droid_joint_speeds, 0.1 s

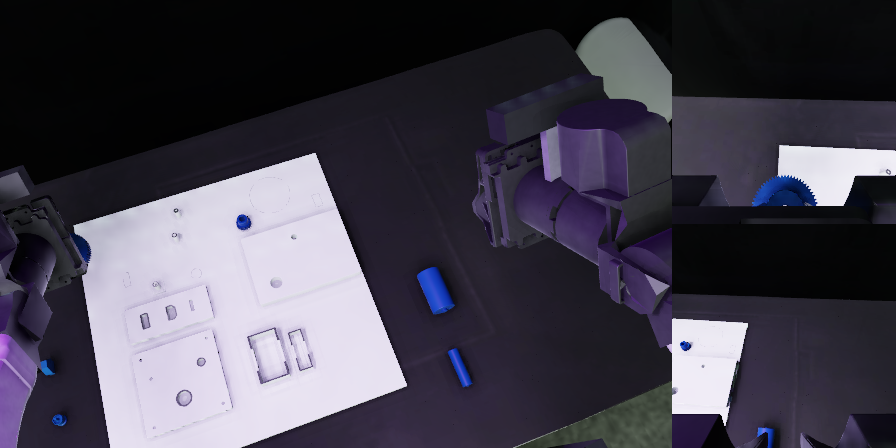R joints 0 72 73 -41 0 0, 340 -248 230, 76 1 -65, 0 -100 0, 28. L joints -2 116 90 -14 0 -1, 542 234 105, 77 -2 -63, -2 -100 1, 30. Camera 157 10 761, 39 -16 -91, -40 -92 -1

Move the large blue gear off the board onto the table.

[0.00, 0.00, 0.00, 0.00, 0.00, 0.00, 0.62, 0.34, 0.09, -0.25, 0.34, 0.05, 0.05, 1.00]
